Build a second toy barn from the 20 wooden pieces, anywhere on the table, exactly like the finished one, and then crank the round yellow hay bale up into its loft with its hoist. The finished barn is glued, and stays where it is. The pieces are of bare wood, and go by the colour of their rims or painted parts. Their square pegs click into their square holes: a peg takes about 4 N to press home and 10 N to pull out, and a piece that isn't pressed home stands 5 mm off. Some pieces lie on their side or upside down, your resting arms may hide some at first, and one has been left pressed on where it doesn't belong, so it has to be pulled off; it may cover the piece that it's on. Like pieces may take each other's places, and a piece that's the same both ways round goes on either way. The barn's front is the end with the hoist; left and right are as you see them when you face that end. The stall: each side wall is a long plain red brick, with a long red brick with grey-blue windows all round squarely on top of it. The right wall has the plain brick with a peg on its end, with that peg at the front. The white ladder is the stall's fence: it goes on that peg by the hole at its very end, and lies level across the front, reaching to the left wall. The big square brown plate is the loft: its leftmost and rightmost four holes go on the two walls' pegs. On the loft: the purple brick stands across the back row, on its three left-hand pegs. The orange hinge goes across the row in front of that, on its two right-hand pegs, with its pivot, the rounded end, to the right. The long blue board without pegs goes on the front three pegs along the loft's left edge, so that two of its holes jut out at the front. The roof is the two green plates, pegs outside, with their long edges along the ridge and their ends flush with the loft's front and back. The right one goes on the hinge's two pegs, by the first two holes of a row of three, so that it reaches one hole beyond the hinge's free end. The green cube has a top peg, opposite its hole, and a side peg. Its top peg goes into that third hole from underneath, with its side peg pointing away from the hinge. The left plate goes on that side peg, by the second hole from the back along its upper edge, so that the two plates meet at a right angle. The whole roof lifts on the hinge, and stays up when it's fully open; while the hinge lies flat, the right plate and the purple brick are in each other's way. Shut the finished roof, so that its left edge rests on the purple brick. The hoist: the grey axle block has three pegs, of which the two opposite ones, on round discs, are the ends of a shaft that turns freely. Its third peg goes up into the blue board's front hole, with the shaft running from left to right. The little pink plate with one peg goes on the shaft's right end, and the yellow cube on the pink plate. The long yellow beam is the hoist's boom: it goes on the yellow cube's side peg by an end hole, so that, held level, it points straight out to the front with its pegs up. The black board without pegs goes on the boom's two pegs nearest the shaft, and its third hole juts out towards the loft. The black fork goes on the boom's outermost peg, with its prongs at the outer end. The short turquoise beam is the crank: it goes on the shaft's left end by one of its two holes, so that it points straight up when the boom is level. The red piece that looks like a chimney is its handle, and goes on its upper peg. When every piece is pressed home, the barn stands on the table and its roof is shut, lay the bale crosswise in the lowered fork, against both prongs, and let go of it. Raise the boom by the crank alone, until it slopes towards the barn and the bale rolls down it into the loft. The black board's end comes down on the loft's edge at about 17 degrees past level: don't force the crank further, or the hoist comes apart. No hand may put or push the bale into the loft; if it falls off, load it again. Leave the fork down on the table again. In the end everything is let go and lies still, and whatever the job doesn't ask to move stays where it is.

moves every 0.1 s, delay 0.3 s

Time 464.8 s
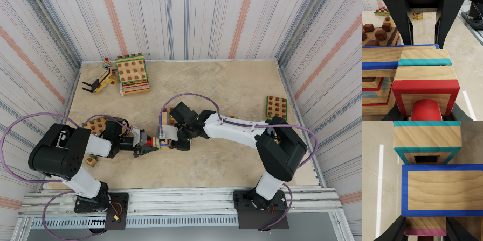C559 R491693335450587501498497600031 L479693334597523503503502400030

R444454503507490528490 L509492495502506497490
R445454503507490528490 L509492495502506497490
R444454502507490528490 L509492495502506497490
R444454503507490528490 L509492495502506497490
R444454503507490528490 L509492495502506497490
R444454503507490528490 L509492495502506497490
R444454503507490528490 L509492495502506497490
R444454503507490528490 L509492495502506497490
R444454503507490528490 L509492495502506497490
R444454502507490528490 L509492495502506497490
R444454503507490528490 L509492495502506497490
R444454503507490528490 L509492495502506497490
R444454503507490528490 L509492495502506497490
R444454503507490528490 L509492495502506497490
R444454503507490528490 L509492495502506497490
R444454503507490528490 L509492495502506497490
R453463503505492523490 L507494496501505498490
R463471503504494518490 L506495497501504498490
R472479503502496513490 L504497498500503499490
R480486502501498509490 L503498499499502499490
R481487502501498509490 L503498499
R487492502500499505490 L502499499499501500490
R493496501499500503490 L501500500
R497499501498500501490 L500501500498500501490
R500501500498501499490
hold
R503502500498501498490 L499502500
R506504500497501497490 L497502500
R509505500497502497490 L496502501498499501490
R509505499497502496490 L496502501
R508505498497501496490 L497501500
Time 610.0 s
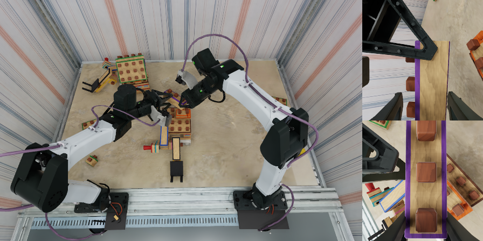C559 R502660363443582506559535573031 L492656367580531552482594472043

R506504497 L455522505470484497526
R505502498 L456517503471483495514
R504500498 L456514501471483494500
R503499499 L457513498471482493500
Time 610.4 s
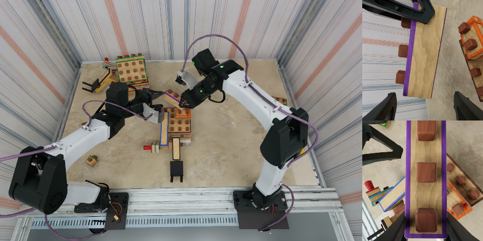C559 R503661362444583506559535573031 L482660370575538554489588453068

R502499499 L457513497471482493500
R502498499 L458513494471482492500
R501497499 L459512492472482492500
R500496500 L460512490472482491500
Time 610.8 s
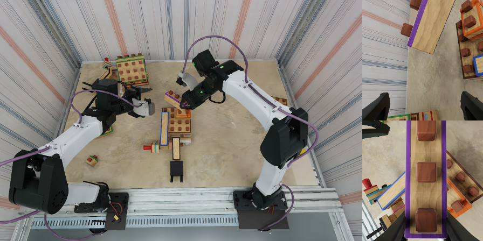C559 R504661362445583506560535573031 L472661372570544556502578437069

R500495500 L461511488472482491500
R500495500 L462510486472482490500
R500495500 L462509484472482489500
R493498506500504495490 L464508481473482489500
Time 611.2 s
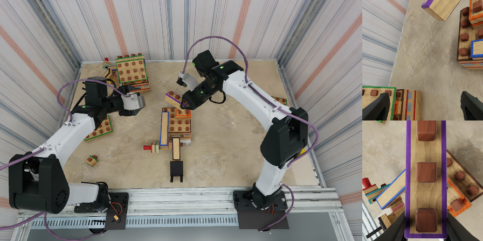C559 R504662362445584505560535572031 L460662373564551557521560423069

R486500513500509489490 L465508480473482488500
R472500519502511486490 L470507479475483489500
R460511521502512486490 L473507479476485489500
R461523518500513485490 L477506479478486490500
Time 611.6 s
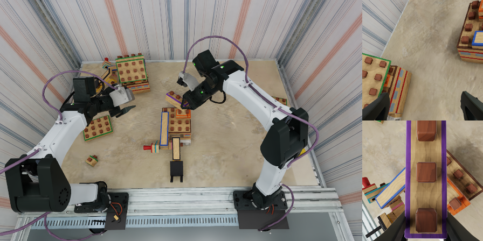C559 R504659363448585509563531571031 L450662372560555557540542418069

R463528517500514487490 L479506479479487490500
R462527517503514489490 L480505478480487490500
R460526516505513491490 L480505478480487490500
R470523512503511493490 L484504480484489492500
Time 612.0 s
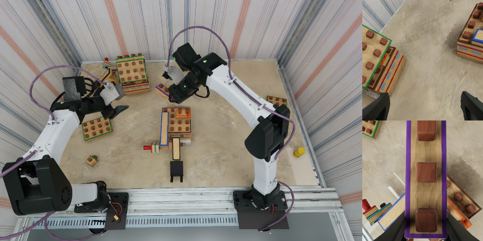C559 R491658368457589517570521569031 L444662370558558557553525419069

R470529511503510495490 L485503480484489492500
R470535511504510495490 L484503479483489491500
R463539512506510496490 L482502478482487490500
R456544511507510498490 L481502477482486489500
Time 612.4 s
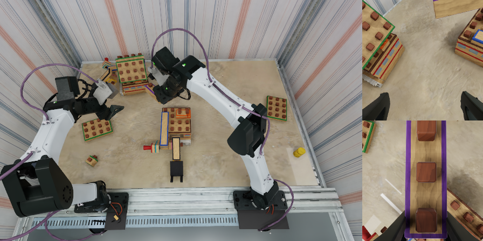C559 R481661370462590524575514565031 L440662369557560556561514422069

R453545510509510500490 L483503475481486488500
R456542512509510501490 L484502475481487488500
R458544511510511501490 L485500475482487488500
R460550508509511501490 L486500475482486488500
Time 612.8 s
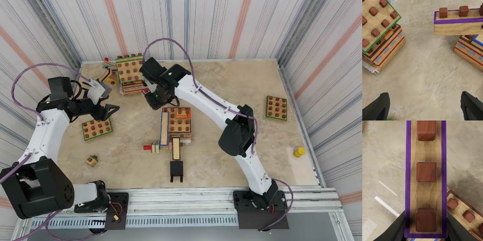C559 R472671369470591529579507561031 L435661366556561556571500429069

R461550506509511501490 L488501474481486487500
R463553502508509501490 L488500473481486486500
R465556500508509501490 L488499472481486486500
R469554500507508501490 L490499473482487486500
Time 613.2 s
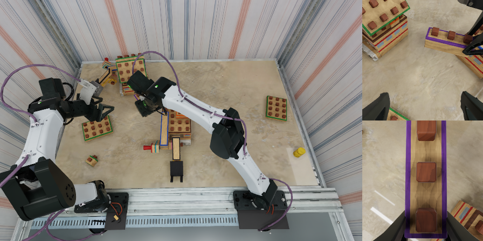C559 R464678369471589536582503557031 L430660364555562557577489438069

R477553501505506500490 L490498471481485485500
R484552502503504500490 L490497469480484483500
R490543504503504500490 L493498472483487486500
R492539505503504500490 L494497472482486485500
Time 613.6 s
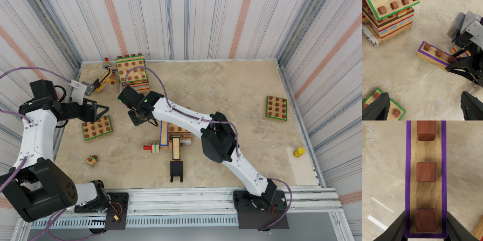C559 R455690366473587541584500554031 L426658361554562556583473451069

R492536505503504500490 L495496470481485483500
R492533505502504500490 L496497473484487485500
R494533504502504499490 L497497473484487485500
R495534503501504499490 L500497473485488485500
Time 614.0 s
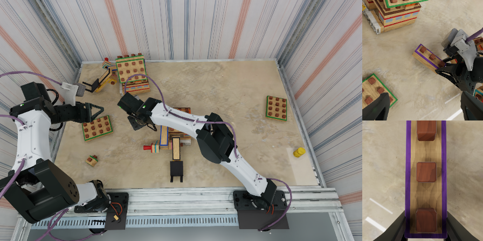C559 R455695366474587541584500554031 L422656357553563557585460465069

R495534502501504498490 L499496474485488485500
R495533502501503498490 L501497477487491487500
R495531503501503499490 L501497478488492489500
R495528503502503499490 L501497479489492489500
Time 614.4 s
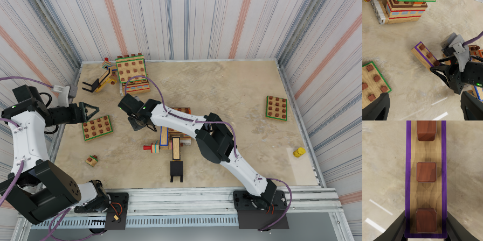C559 R455697366474587541584500554031 L419655354552562558584450478069

R495527503502503499490 L499497479489491490500
R495526503502503499490 L498496479490491490500
R494525503502503499490 L500497480491492490500
R496524501501503499490 L502498482492494491500
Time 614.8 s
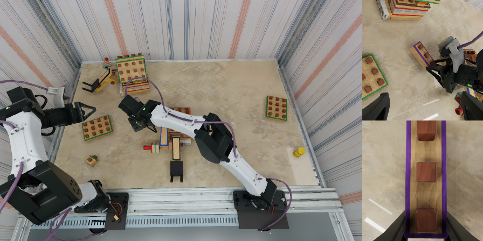C559 R455698366474587541584499554031 L418654353552562559582445485069

R497518499 L505499483492496492500
R497506499 L505500484493497493500
R497499500 L505500484493497494500
L505501484493497494500
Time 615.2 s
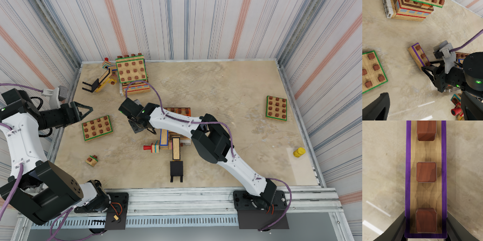C559 R454704367476587543585498552031 L416653352551561560581442490069

L505501486494498495500
L506502488494499495500
L505502491495500496500
L504502494496500497500
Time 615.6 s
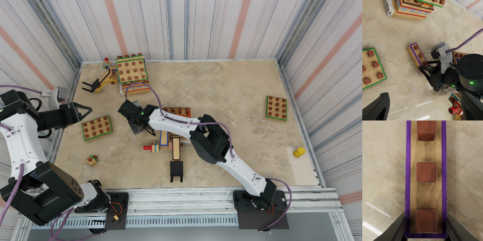C559 R454705366476587543586498551031 L416652350551562560580440493069

L502501497
hold
hold
hold
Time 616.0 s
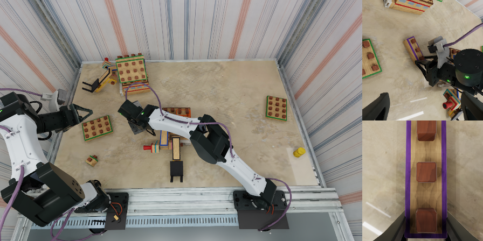C559 R454705366476587543586498551031 L418652347553562557577437497069

hold
hold
hold
hold
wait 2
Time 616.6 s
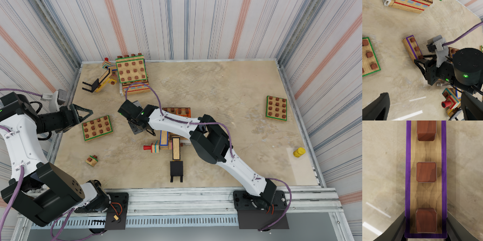C559 R454705367476587543586498551031 L418652347554562557577436497069

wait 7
R501500500500500500514
R501500500500500500513
R501500500500500500512
hold
hold
hold
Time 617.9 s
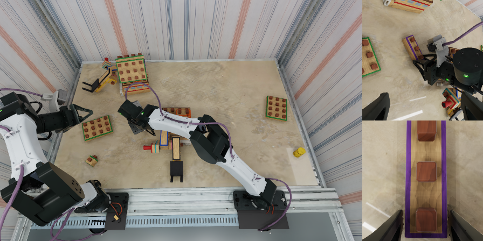C559 R454705367476587543586498551043 L418652347554562557577436497069

R504491495
R508482490500500499500
R509477487
R509468486
R508459488500501500500
R508456491
R508455493500501500500
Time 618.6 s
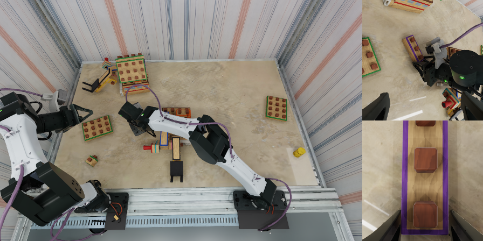C559 R455707364478588542585496552043 L418652347554562557577436497069

R508452495500501499500
R508439497
R509431498500501500500
R521432509500502500520
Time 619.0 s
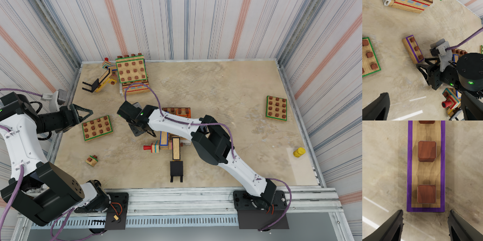C559 R456701363480589541585495552043 L418652347554562557577436497069

R534438521499503499520
R544462528497505497510
R549474534497505497500
R545484532497504498500
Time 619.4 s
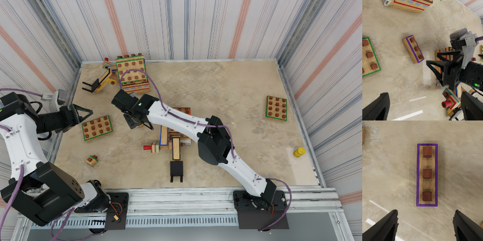C559 R455684365476587544586498551062 L418652347554562557577436497069

R530485516
R527485510497499500500
R530483511497500500500
R534481516497500501500
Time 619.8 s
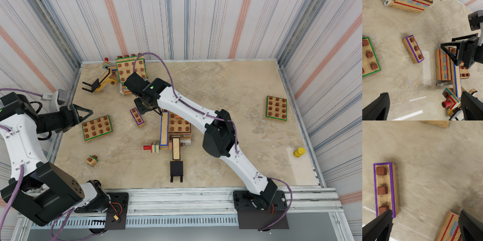C559 R467682379483588545590495543062 L418652347554562557577436497069

R529478514
R533478515498501502500
R533479514498501502500
R536480515498501502500
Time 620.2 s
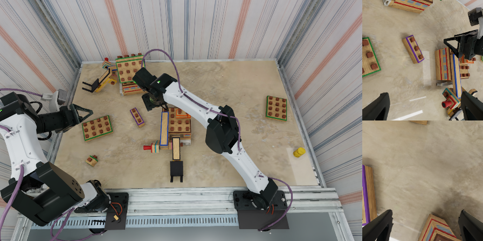C559 R477684386488589544592493539062 L418652347554562557577436497069

R527479509
R531479511499501503500
R532479512499501503500
R536479514499501503500
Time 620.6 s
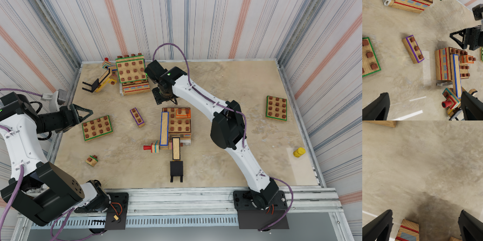C559 R487684392492590542593492535062 L418652347554562557577436497069

R528478512500500504500
R530478511500501504500
R531479509500501504500
R535479512500501504500
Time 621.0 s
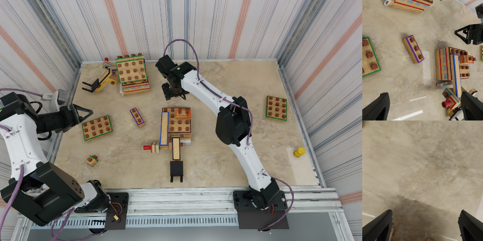C559 R498685398496591540595491531062 L418652347554562557577436497069

R526477509501500505500
R529477510501501505500
R531478508501501505500
R536479509501501505500
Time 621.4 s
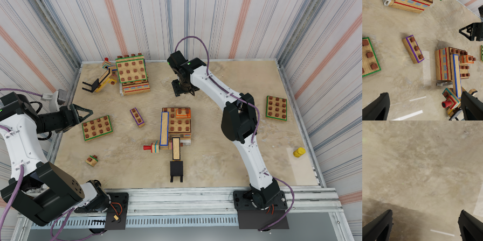C559 R509686402499592538596490526062 L418652347554562557577436497069

R527478507502500505500
R530478508502501505500
R530479507502501505500
R535480506501501505500
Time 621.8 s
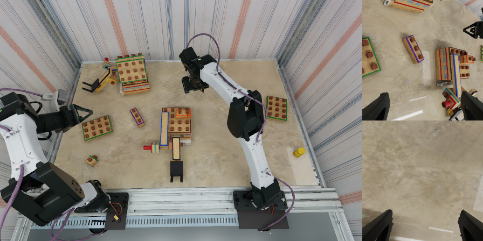C559 R520687406501593536597490521062 L418652347554562557577436497069

R527479504502500505500
R530478504502501505500
R531479503502501505500
R536479503502501505500
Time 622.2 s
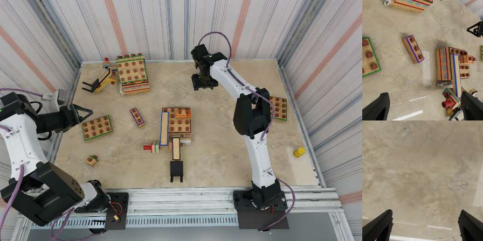C559 R531688409503594535598490517062 L418652347554562557577436497069

R528479502502500505500
R531480501502501504500
R531480499502501504500
R537481498502501505500
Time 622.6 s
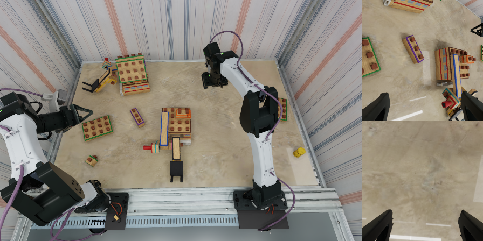C559 R543688411505594533599491512062 L418652347554562557577436497069

R527480498503500505500
R531480498503501505500
R530480497503501505500
R535481496503501505500
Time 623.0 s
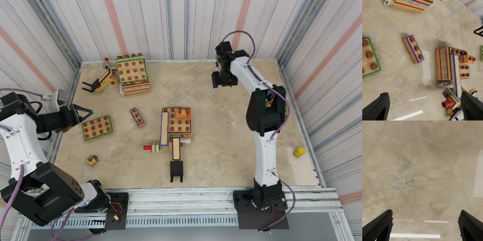C559 R555689411507595531599491507062 L418652347554562557577436497069

R526481496503500504500
R529481495503501504500
R530481494503501504500
R535482491503502504500
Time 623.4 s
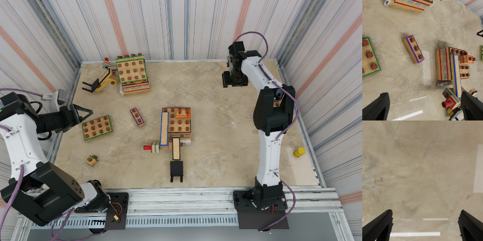C559 R567690410508595529600491502062 L418652347554562557577436497069

R528481493503501505500
R529481492504501505500
R529482490504501505500
R533483487503501505500
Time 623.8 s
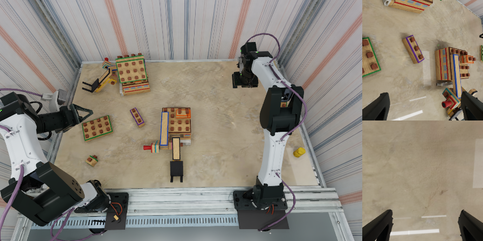C559 R576691409509596527600491498062 L418652347554562557577437497069

R525481491504501504500
R527481490504501504500
R526483487504501504500
R531484483504501505500
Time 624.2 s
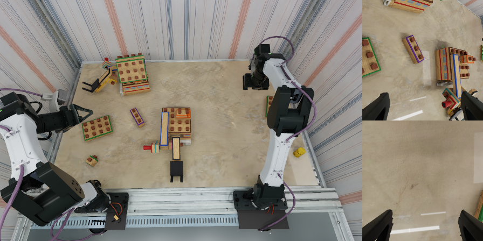C559 R588691406509596525599492493062 L418652347554562557577437497069

R524483487504501504500
R526482486504501504500
R525483485505501504500
R528484481504501504500
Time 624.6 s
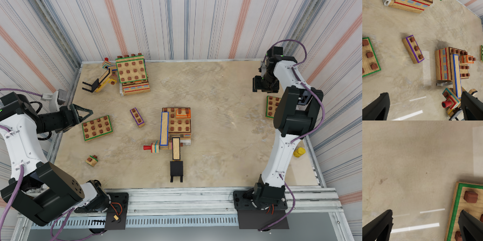C559 R599692402510597523599493487062 L418652347554562557577437497069

R522483485505501504500
R521483486505501504500
R515484487505500504500
R513484487505500504500
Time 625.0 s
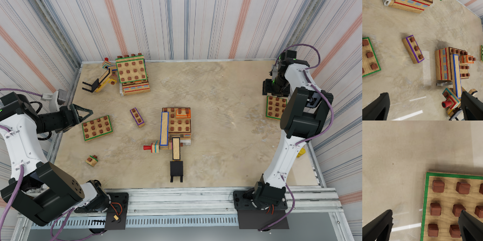C559 R611693397510597521598494481062 L418652347554562557577437497069

R511483488505500504500
R509482490505500503500
R505482491505499503500
R502483492505499503500
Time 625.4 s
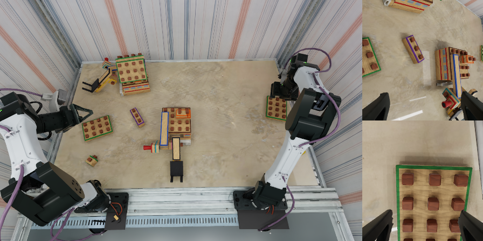C559 R618694393510597520597495478062 L418652347554562557577437497069

R501483493505499503500
R502483493505499503500
R503483493505499503500
R502483493505499503500
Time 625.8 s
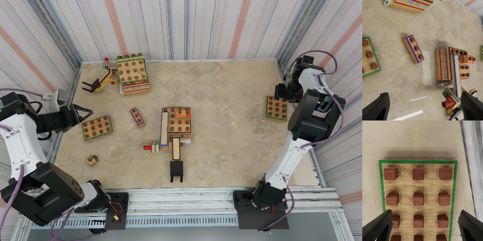C559 R621694391510597520597495476062 L418652347554562557577437497069

R500482495505499503500
R497482497505498503500
R495482498505498503500
R494482498505498503500
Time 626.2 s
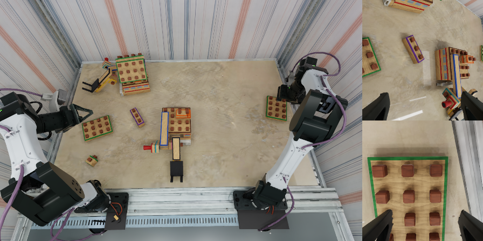C559 R623694389510598519596495474062 L418652347554562557577437497069

R494482498505498503500
R495482498505498503500
R496484498505498502500
R497490498503499502500
R497498498
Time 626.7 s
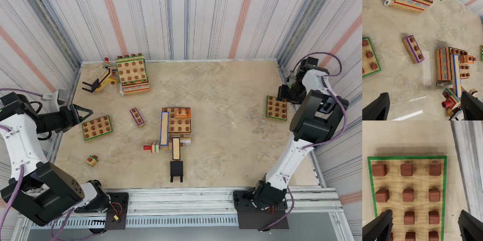C559 R623692389509597522597496475062 L418652347554562557577437497069

R498503499
R499504499
R500503499
R500503499
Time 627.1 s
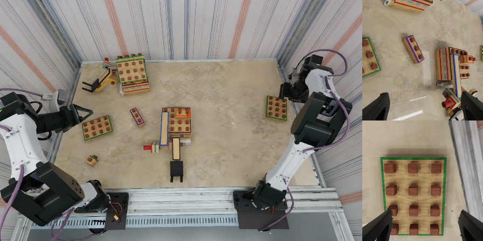C559 R622689389508597525597499475062 L418652347554562557577437497069

R500503499
R501503499
R501502500
R501502500
R501502500
R501502500
R501502500
R501502500
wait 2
R500502500
hold
R501508503500500499500
R502514505501500499500
R502521506
R502527505
R501523505
R501522505
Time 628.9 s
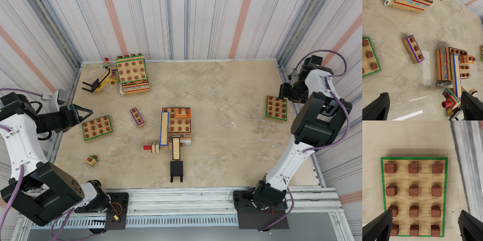C559 R622690389508596526597499476062 L418652347554562557577437497069

R501519506
R501519505
R500517504
R499517503
